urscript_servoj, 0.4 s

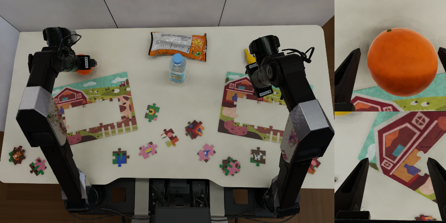R joints 11 128 -118 71 -2 83, 396 -245 66, 17 1 -99, -93 -34 -16, 71. L joints 3 135 -116 52 0 3, 485 358 40, 37 3 -93, 1 -100 -2, 95. Camera 147 -2 849, 19 5 -98, 1 -100 -5
servoj([0.1922, 2.2390, -2.0513, 1.2416, -0.0277, 1.4482]) # right
rq_move(69) # right
servoj([0.0470, 2.3573, -2.0322, 0.9002, 0.0042, 0.0545]) # left
rq_move(7) # left

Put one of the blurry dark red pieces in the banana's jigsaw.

servoj([0.3281, 2.2108, -1.9890, 1.2671, -0.0268, 1.4184]) # right
rq_move(68) # right
servoj([0.0458, 2.3447, -2.0695, 0.9535, 0.0040, 0.0536]) # left
